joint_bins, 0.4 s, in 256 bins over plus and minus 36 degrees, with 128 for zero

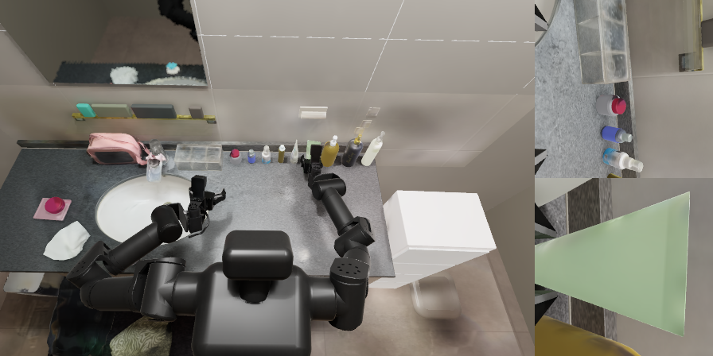R joints -44 -23 45 -57 -54 19 -21, 691 -226 35, 84 0 -54, 0 -100 0, 50. L joints -5 62 -25 -137 79 28 53, 438 206 175, 83 -9 -54, -11 -99 0, 100. Camera -96 -19 1235, 48 0 -87, 3 -100 2

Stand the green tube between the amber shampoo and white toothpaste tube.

156 94 118 48 106 149 93 121 128 128 128 128 128 128 128 240
